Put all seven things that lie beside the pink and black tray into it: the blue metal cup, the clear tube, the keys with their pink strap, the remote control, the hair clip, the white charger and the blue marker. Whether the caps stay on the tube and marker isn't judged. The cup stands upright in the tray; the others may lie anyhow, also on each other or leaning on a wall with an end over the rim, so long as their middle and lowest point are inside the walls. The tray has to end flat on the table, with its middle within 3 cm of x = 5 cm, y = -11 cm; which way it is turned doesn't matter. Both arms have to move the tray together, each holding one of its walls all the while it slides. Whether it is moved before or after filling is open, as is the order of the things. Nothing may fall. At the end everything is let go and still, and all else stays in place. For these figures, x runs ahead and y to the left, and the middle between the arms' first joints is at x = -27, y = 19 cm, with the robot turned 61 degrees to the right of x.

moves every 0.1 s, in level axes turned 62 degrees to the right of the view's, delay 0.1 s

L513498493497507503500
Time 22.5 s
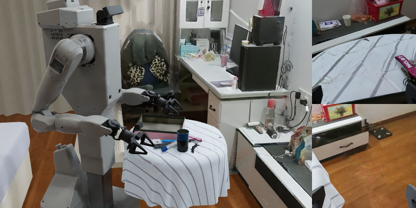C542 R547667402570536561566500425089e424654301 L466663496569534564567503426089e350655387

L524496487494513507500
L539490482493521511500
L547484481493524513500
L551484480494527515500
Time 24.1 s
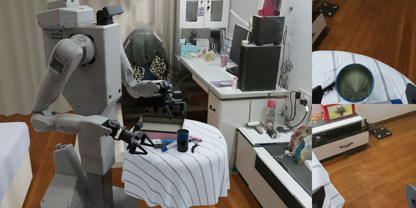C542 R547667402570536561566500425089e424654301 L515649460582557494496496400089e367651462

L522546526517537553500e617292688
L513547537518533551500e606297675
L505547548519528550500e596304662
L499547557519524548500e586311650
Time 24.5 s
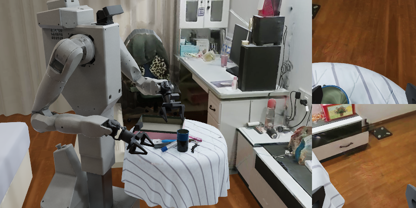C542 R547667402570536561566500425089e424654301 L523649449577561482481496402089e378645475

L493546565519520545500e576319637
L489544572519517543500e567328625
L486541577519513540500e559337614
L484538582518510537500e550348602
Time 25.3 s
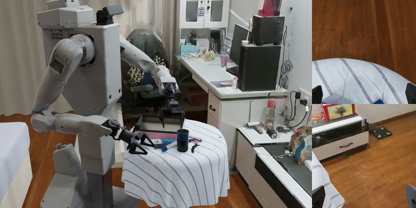C542 R547667402570536561566500425089e424654301 L527656445560576473462497408089e393624497

L484516576513499521500e518407551
L485512570511498518500e514420542
L488507562509497514500e510433533
L491503553508497511500e506447525
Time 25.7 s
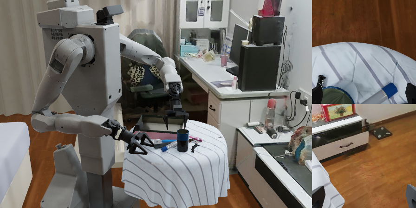C542 R547667402570536561566500425089e424654301 L524660452549584477460498408089e397610505

L494499541506497507500e504462518
L498495529504498504500e501476511
L502494515
L501498504
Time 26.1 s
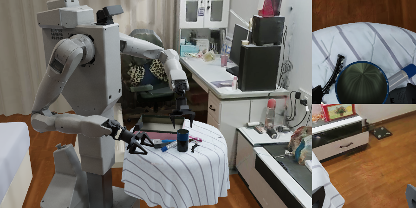C542 R547667402570536561566500425089e424654301 L523660465543589483462501407089e398599511

hold
hold
L498511499
L498521498
L498530498
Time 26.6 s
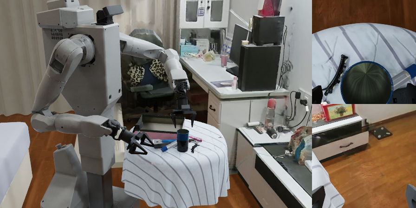C542 R547667402570536561566500425089e424654301 L522663465543589484462501407089e398599511

L498533498e505500499
L500526498e506497501
L502515501
L508500504501499497460
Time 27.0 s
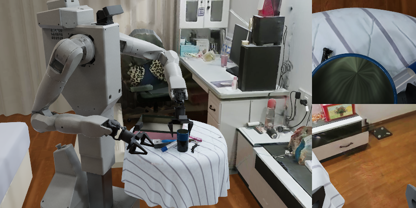C542 R547667402570536561566500425089e424654301 L519676462540590482462498408089e399600510

L505498504501499498460
L501499502500500500460
L501499502500500500460
L501499502500500500460
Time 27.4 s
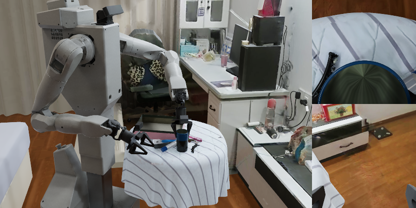C542 R547667402570536561566500425089e424654301 L521676463542589482462500407066e400600510

L501499502500500500460
L501478501
L501458501
L503446501
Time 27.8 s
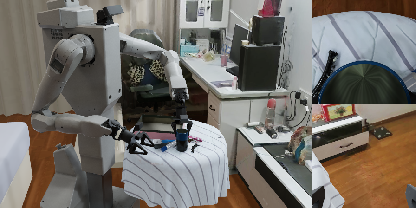C542 R547667402570536561566500425089e424654301 L520673463540590482462498407066e400599510

L505446504501499497490
L502471504e500479507
L499491500e501486505
hold
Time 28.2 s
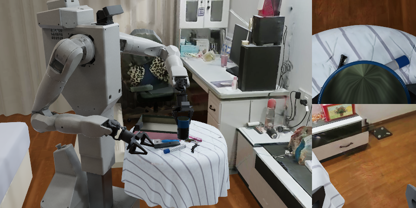C542 R547667402570536561566500425089e424654301 L522657464542589483463500407066e399593513

L501497501
hold
L501498500
hold
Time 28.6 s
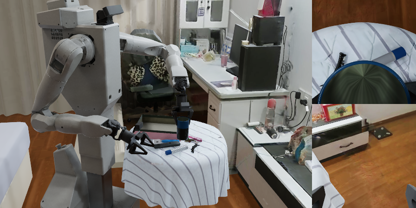C542 R547667402570536561566500425089e424654301 L521657464541589483463499407066e399591513

hold
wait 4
L485497506500503500490
L471494513500507500490
L452492525500509500490
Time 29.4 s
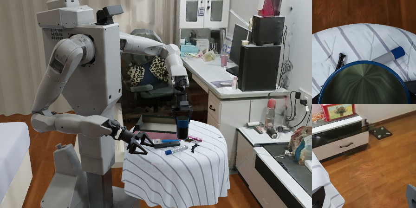C542 R547667402570536561566500425089e424654301 L519656464542589481459500409066e396590514

L443493535501509500490
L437495538501510500490
L434496536501511500490e429484497
L432496536501512500490e426491491
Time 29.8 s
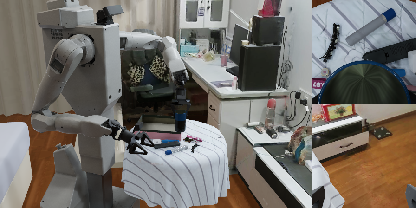C542 R547667402570536561566500425089e424654301 L499655473538589475447500415066e377581517

L428500536500513500490e424493486
L420505535500513502490e423492482
L416506536500514502490e423491478
L417508537500514502490e428491475
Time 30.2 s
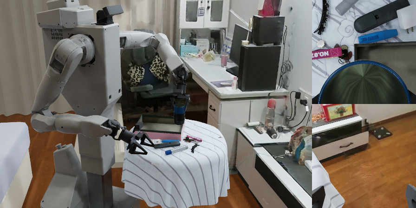C542 R547667402570536561566500425089e424654301 L479654484535589470434501425066e355578513

L417512537500514502490e433490473
L436533527500509502490e456499480
L457550517499504503490e478509488
L480551505499501503490
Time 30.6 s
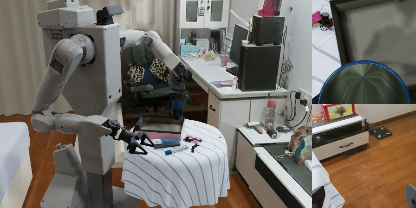C542 R547667402570536561566500425089e424654301 L456659495531589467424502435066e337576507

L494544495
L500525493
L502513497
L501506500500500500520
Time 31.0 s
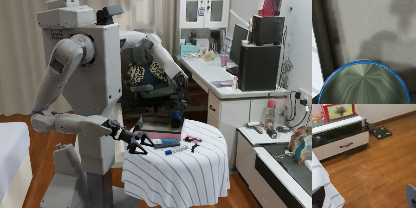C542 R547667402570536561566500425089e424654301 L453673494529589465423500436066e338580506

L500504501500500500520e499507498
L498503500499500501519e498506498
L496506498
L493509496
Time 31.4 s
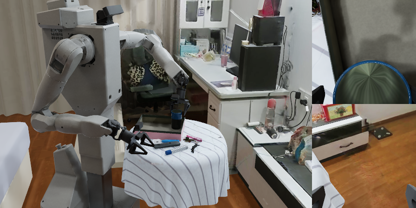C542 R547667402570536561566500425089e424654301 L455672496531589466423502436084e338582506

L496506497
hold
hold
hold
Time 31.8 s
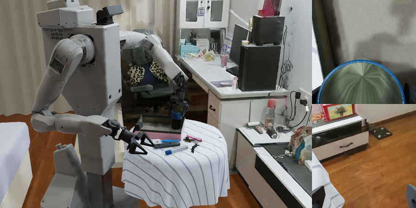C542 R547667402570536561566500425089e424654301 L454673495529589465423500436085e338582506

hold
hold
hold
hold
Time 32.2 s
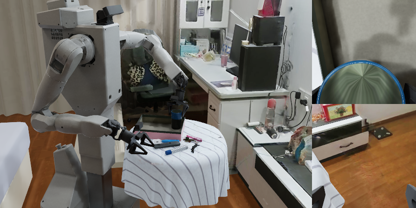C542 R547667402570536561566500425089e424654301 L453674494529589465423500436085e338582506

hold
L500481501
L500462501
L511457487502493499500
L520463475504486500500
L528488451503482502491
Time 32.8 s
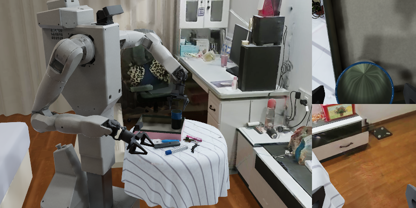C542 R547667402570536561566500425089e424654301 L457660492532590472431502428085e338581506

L535508436501480503491
L538518429501479504489
L537519426500479505495e559537511
L538520427500477505491e574528514
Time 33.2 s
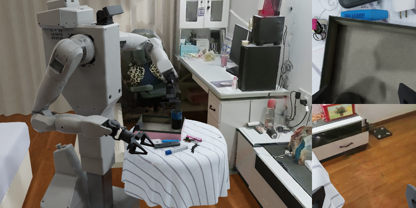C542 R547667402570536561566500425089e424654301 L469664473535592482452501412072e347588508

L543519426502472507494e589536510
L547524425504469508493e599549501
L548534416503466510500e611559492
L536544421502469512500e603556488
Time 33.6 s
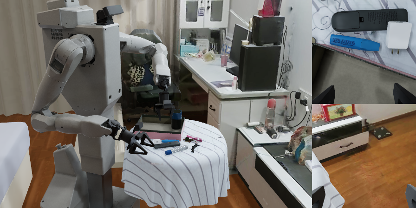C542 R547667402570536561566500425089e424654301 L481667458539591489474500404061e364597510

L526549431502472513500e592551485
L515542445503478513500e573541486
L506532458502484511500e554530488
L501520471501491508500e535519491
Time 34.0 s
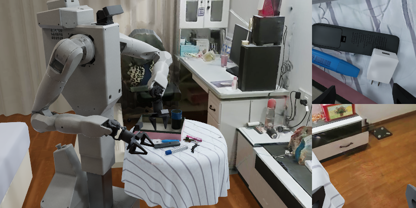C542 R547667402570536561566500425089e424654301 L487676447535594497493499400061e379605508

L501508483500498504500e517509495
hold
L500500506
L499500504
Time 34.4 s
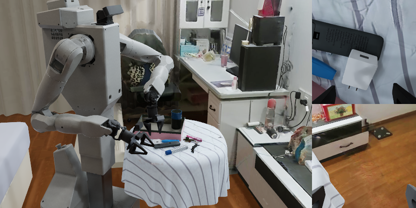C542 R547667402570536561566500425089e424654301 L488680439530596498498498400061e387610506

L499500504
L499500503
hold
hold
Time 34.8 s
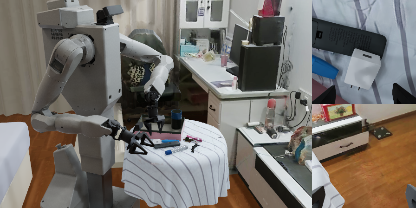C542 R547667402570536561566500425089e424654301 L487680440529596499498499400061e387610506

hold
L502504500500509499500
L504508501500518498500
L505515505500521498493
L505519507501522498493
L504523506501513498500
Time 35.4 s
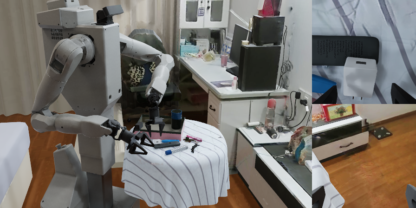C542 R547667402570536561566500425089e424654301 L489686440531594489469499405054e387608507

L503524504501503499500
L502515499499500500460e499512494
L499508494499501501460e498510495
L498504494499501501460
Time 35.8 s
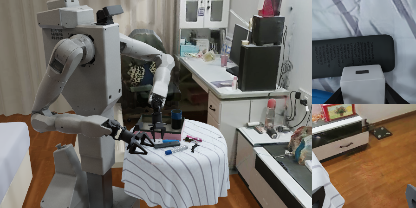C542 R547667402570536561566500425089e424654301 L490691443532594490467501406040e388608507

L498502495499501500460
L499501495499501500461
L498483496
L498464496
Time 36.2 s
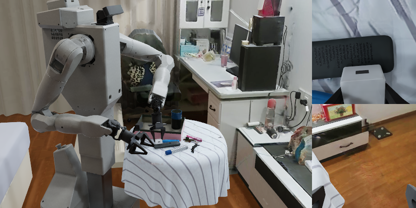C542 R547667402570536561566500425089e424654301 L490691442531594490466501406040e387608507

L500455498
L507455506
L504475506
L501492503
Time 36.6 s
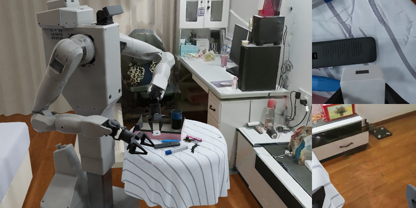C542 R547667402570536561566500425089e424654301 L489677440531594488465499406040e386604509

L500499502
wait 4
L489494501500507500490
L476489501501515501490
L463484505502524502490
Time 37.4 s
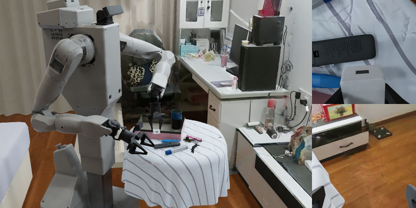C542 R547667402570536561566500425089e424654301 L486676439529595485459498409040e385601511

L460481510503530500490e477453516
L452485509503535501490e466463510
L442491508503537502490e456476504
L437503506504539503490e449490497
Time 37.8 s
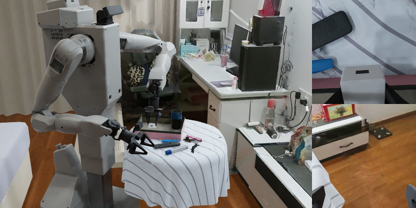C542 R547667402570536561566500425089e424654301 L474671441523595480432501427040e379589515

L430512505504542503490e445500492
L442531505504534503490e455513489
L450549504503526504490e466524486
L464554503502516504490e477530485
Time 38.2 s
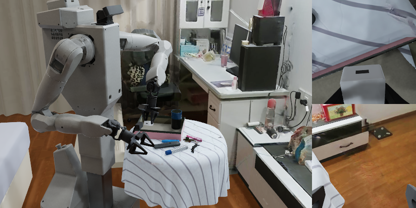C542 R547667402570536561566500425089e424654301 L460675441516596476412503453040e368589514

L478551501501508504490e486532486
L489536500500503502490e491526488
L494522496
L496511495499500502514
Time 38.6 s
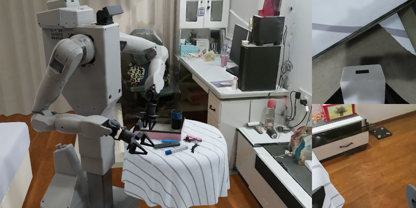C542 R547667402570536561566500425089e424654301 L453689443511597477408502462040e362597509

L500503497499500501511e494513493
L501501497499501500510e494512493
L497503497
L492504496
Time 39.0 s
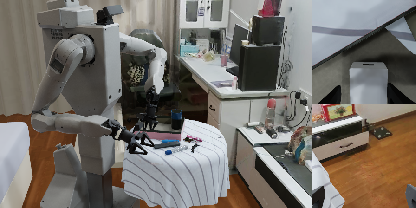C542 R547667402570536561566500425089e424654301 L455690443512596477407503463049e360601508

L496502499
L502500502
L502499501
hold
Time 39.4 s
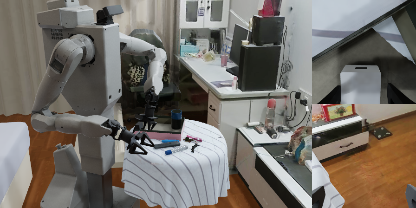C542 R547667402570536561566500425089e424654301 L453691442510596475407501463049e360601507

hold
hold
L500484500
L500468500
L509452502501501500500e495494501
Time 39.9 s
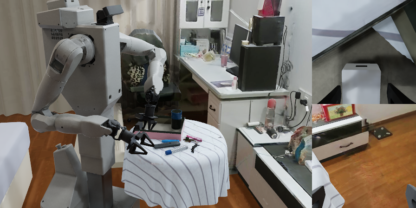C542 R547667402570536561566500425089e424654301 L452686441509596475407499463049e360600508

L519444505e503495503
L540466507502505498500
L550490503500510502500
L572499508502511499500
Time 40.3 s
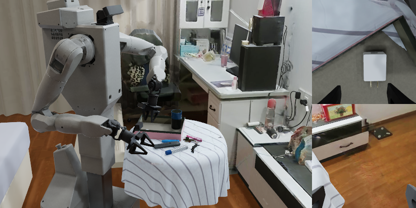C542 R547667402570536561566500425089e424654301 L462672444506597476405498469049e367599509

L579498511503511498500e573517499
L579498511503511499496e573516495
L580501510502511499500e574512492
L578506508502511500500e574509489
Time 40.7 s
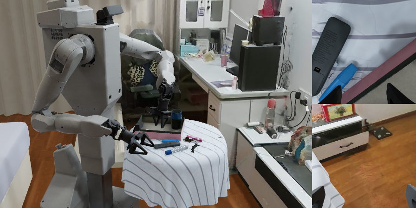C542 R547667402570536561566500425089e424654301 L485672449505597478402500479047e387603509

L581508509502511500500e575508484
L577514509502509500500e570510480
L573519508502507499500e565511477
L556519505501505499500e549510479
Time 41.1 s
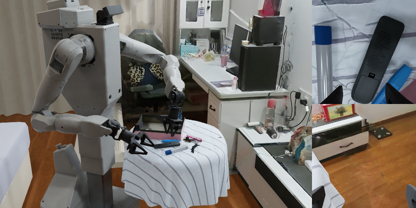C542 R547667402570536561566500425089e424654301 L509677453502598480400500490046e408607505

L539516501500503500500e535508483
L518507498
L505501498
hold
